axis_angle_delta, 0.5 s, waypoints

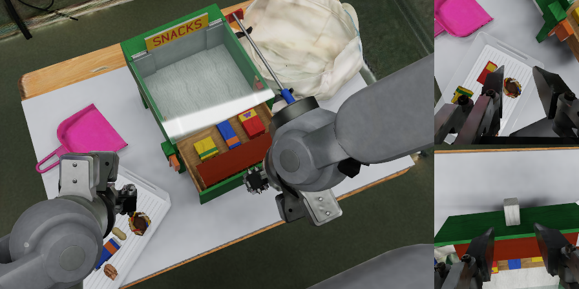R 321 -123 196, 24 2 -97, -10 99 0, 43. L 389 114 221, 45 -21 -87, -41 -91 0, 30. Camera 107 48 979, 36 -14 -92, -37 -93 0

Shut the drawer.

right position: 0.9 0.1 -6.1; rotation: -0.40 0.75 0.53 0.2; gripper: 4.2
left position: 0.0 0.0 0.0; gripper: 3.1
